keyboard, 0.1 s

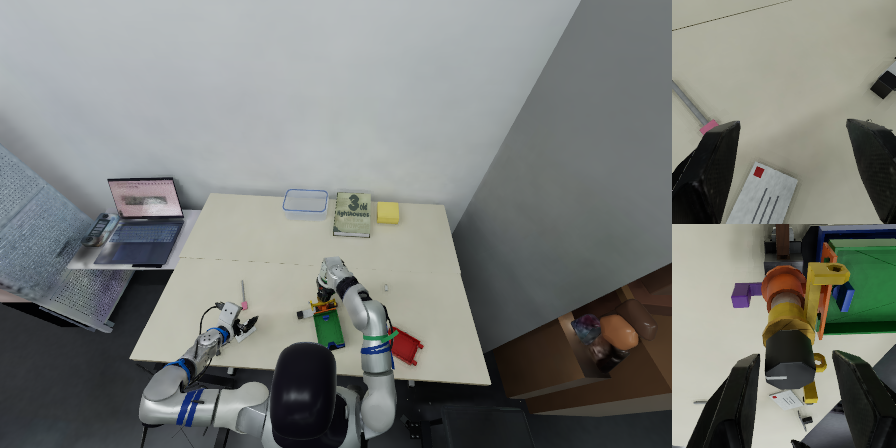R -61 870 386, -22 97 -5, 23 0 -97, 38. L -311 906 336, 38 57 73, 89 0 -46, 59. Camera 1021, -2 79 62, 100 2 0

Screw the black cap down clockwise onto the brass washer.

R> x1
